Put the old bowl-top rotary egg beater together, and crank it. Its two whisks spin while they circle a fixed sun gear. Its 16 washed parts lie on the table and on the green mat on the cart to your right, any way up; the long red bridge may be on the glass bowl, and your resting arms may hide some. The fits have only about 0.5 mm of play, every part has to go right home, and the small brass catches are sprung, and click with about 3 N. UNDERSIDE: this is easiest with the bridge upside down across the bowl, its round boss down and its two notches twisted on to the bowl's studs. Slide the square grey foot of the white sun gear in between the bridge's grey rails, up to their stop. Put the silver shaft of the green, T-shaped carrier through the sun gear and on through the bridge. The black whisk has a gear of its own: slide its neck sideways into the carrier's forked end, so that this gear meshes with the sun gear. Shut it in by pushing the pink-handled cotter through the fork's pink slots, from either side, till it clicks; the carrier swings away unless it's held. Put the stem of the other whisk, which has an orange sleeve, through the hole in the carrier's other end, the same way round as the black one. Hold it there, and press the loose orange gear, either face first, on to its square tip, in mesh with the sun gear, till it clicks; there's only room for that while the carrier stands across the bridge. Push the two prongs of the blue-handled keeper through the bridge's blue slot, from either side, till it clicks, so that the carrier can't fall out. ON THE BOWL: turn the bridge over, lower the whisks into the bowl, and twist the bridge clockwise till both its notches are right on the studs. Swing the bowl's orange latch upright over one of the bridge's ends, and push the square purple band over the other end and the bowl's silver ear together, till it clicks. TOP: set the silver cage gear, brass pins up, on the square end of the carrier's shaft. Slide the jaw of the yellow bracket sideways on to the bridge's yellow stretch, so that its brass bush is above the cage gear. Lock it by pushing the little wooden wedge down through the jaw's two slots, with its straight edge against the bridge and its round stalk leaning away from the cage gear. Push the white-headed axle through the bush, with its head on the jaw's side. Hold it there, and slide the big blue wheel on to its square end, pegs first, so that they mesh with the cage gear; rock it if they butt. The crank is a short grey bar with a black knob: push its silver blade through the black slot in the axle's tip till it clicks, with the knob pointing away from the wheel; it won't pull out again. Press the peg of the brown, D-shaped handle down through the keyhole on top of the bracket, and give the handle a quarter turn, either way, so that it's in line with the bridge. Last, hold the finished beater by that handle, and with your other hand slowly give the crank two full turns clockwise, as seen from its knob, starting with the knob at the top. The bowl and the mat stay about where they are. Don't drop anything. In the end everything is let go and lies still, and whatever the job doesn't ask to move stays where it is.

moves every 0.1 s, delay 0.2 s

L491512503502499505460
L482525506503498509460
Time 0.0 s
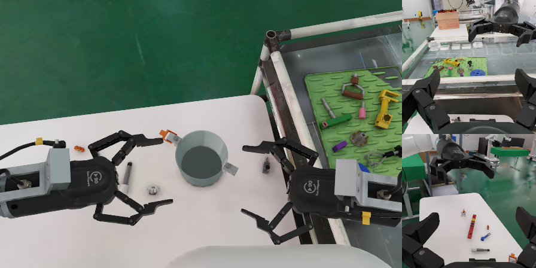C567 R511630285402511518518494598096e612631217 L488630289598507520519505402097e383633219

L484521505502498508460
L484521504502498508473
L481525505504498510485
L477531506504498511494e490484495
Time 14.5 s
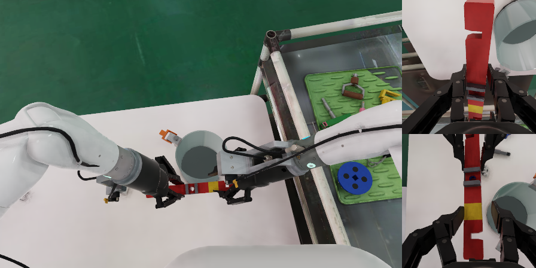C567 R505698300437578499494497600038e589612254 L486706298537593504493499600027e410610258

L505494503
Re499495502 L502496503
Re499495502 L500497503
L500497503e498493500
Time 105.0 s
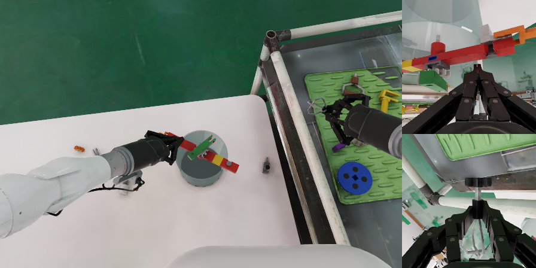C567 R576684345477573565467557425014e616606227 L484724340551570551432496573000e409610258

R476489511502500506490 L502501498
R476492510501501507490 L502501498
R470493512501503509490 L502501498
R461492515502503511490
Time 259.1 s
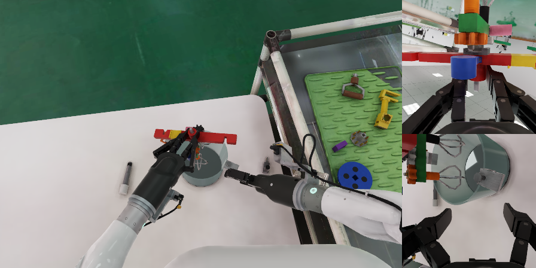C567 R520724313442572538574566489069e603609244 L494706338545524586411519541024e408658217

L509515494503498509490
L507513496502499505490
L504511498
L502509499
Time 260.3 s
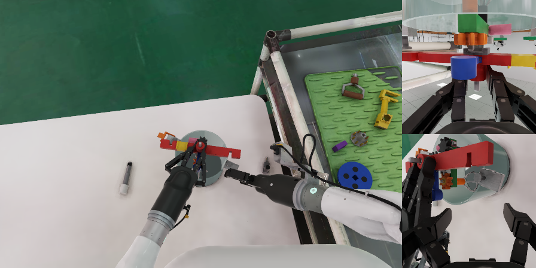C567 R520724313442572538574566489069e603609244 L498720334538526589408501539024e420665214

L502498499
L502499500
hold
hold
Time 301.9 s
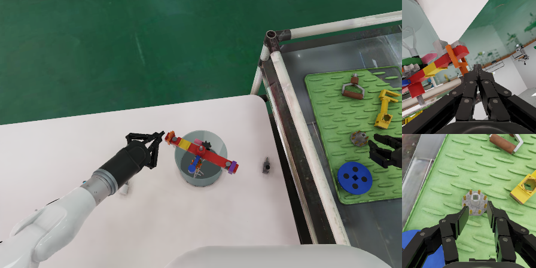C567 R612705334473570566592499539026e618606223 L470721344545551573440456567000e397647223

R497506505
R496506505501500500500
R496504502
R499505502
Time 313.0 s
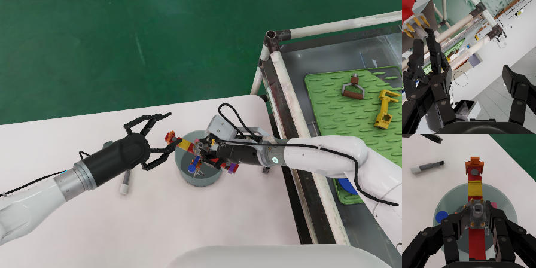C567 R498717333436570532546500589023e583619255 L483691336575526561465438570069e391624238

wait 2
R505495498
R509490495
R513487496
R515488496
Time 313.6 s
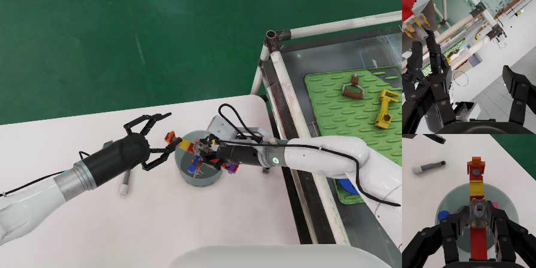C567 R498715332436570532545501589024e585618255 L483691336575526561465438570069e391624238

R510493498
R505498500
hold
hold
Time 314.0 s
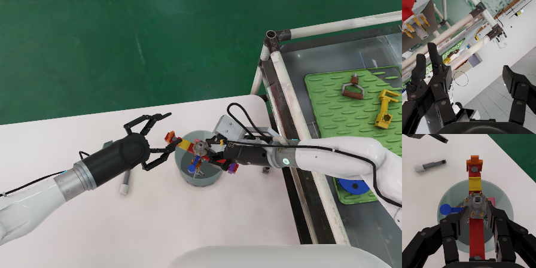C567 R502712330436570532546501589024e590614253 L483691336575526561465438570069e391624238

hold
R512489496500501500500
R522478493501502501500
R533476502502506502534
R537481509502509503534
R536483510502509504523
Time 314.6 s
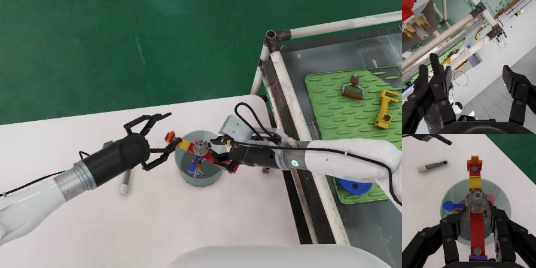C567 R508705329436569535548501587034e596611250 L483691336575526561465438570069e391624238

R522488507501506503506
R522490507501506502500
R525487509502507503500
R534484514502510503500
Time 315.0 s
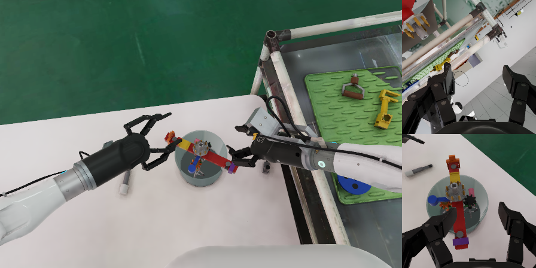C567 R518701332437566542556501583057e604609243 L483691336575526561465438570069e391624238

R524491509501507502500
R521490507502506502500
R526487510502507502500
R535486513502509502500
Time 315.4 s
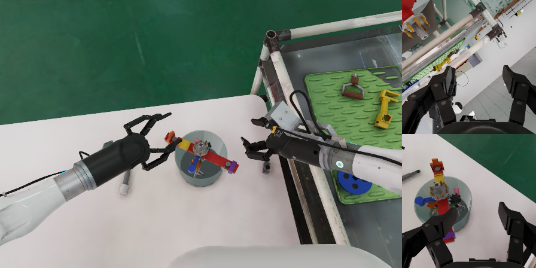C567 R528696336440563549564501577057e608608239 L483691336575526561465438570069e391624238

R523490509502506502500
R523489509502507502500
R527490508502508502500
R536488512502510502500
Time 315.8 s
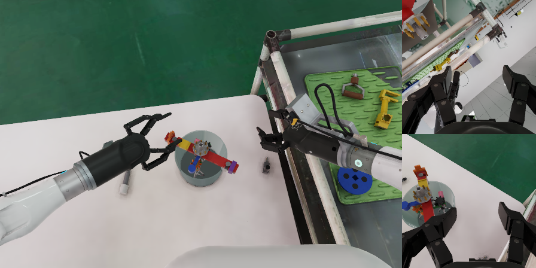C567 R538692340443560557571501571057e612607234 L483691336575526561465438570069e391624238

R524492508501507501500
R523494507501506501500
R528494508502508501500e506504488
R539494511502511502500
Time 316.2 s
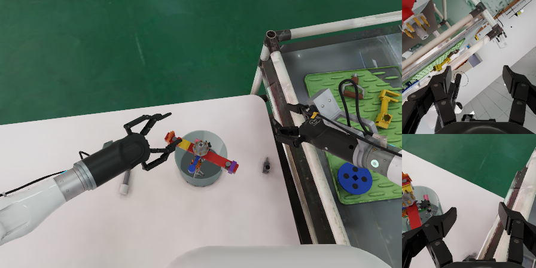C567 R548688344448558563578501563057e615607229 L483691336575526561465438570069e391624238

R525497506502506501500
R524499506501507501500
R530501508500509501500
R538502509501511501500
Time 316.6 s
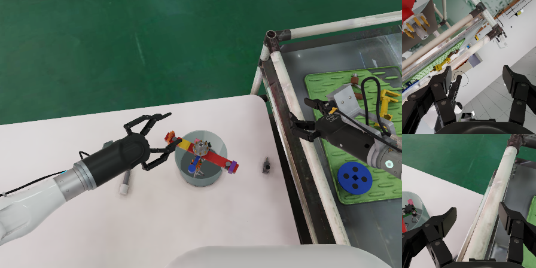C567 R559686348454555570584501554057e617608225 L483691336575526561465438570069e391624238

R525502506501507500500
R525504505500507501500
R529505507500509501500
R538506509500512501500
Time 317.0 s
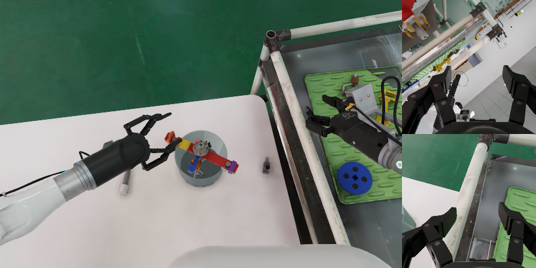C567 R571686351463554576590501544057e618608223 L483691336575526561465438570069e391624238

R524505504500508500500
R523506504500507500500
R529506506501509500500
R538508508501512500500
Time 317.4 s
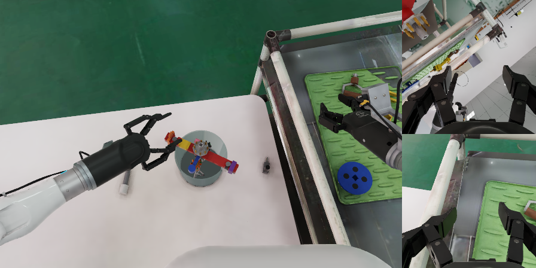C567 R582688354472553580595502532057e618608223 L483691336575526561465438570069e391624238

R523507504500508500500
R521507504500507500500
R527505507500510501500
R536508507500512501500
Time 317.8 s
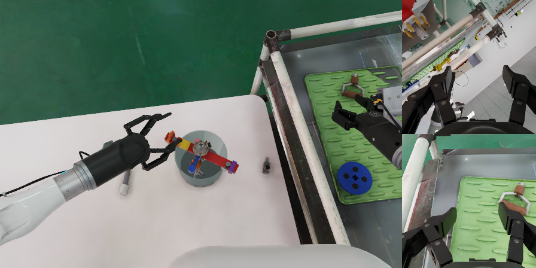C567 R594691356483553583598502519057e618609223 L483691336575526561465438570069e391624238

R522505505501507500500
R521505505501508500500
R527509503500511500500
R534508506500513500500
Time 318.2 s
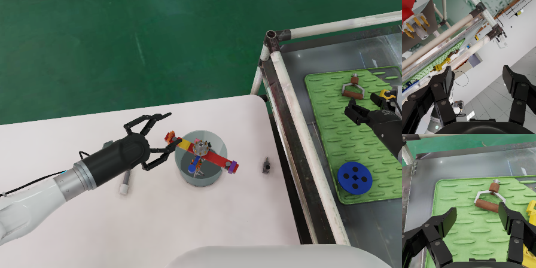C567 R607694359495552585600503504057e617609226 L483691336575526561465438570069e391624238

R534507507500513500500
R533509506500514499500
R527508505500512499500
R522510505500511500500
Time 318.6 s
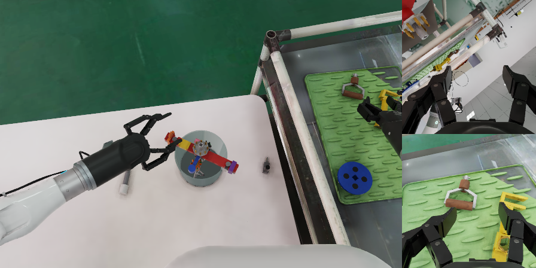C567 R620697360509552585599502487057e614608230 L483691336575526561465438570069e391624238

R520510504500511500500
R516511503499510499500
R510510502499507499500
R506507505500505500500
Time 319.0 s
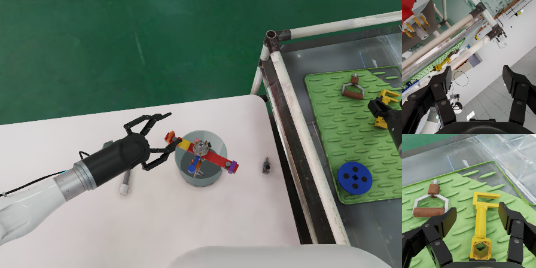C567 R630701362524553582596501471057e609609237 L483691336575526561465438570069e391624238

R505508504500504500500
R502510503
R501509503499502500500
R502509502499503500500
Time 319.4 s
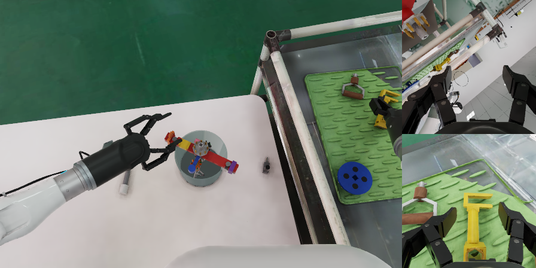C567 R634703363530552580593501464057e605611242 L483691336575526561465438570069e391624238

R500508503
R500508503500502500500
R500507501
R497504500
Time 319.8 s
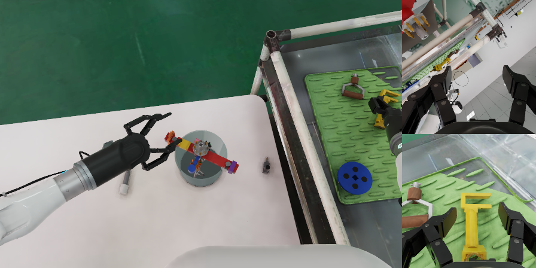C567 R635706364533553578592500461057e602613244 L483691336575526561465438570069e391624238

R499502500
hold
hold
R498502499
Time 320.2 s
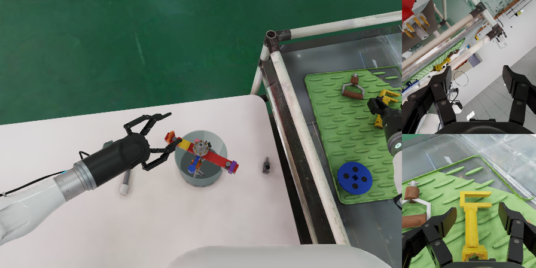C567 R635707365534553578592500460057e600614245 L483691336575526561465438570069e391624238

R498501500
hold
hold
hold
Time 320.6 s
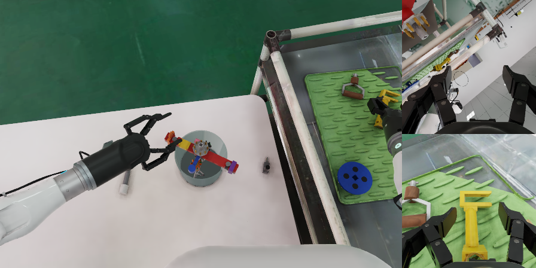C567 R635707364534553578592500460057e600614245 L483691336575526561465438570069e391624238

R499502502
R499504505
R500506507
R501507508
R502506507
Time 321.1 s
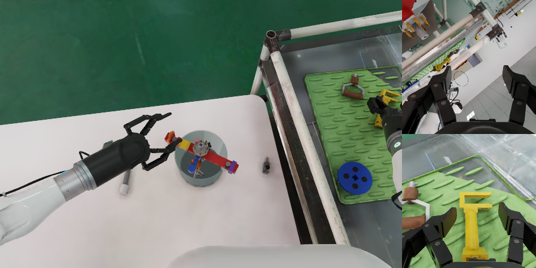C567 R635708366534553578592500460057e599615246 L483691336575526561465438570069e391624238

R500504504
R500503504
R501504505
R501504506
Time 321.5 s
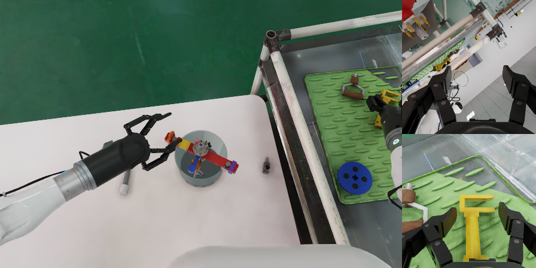C567 R636710368534553578592500460057e596618247 L483691336575526561465438570069e391624238

R500505506
R500503504
R499502501
R499501500500499500460
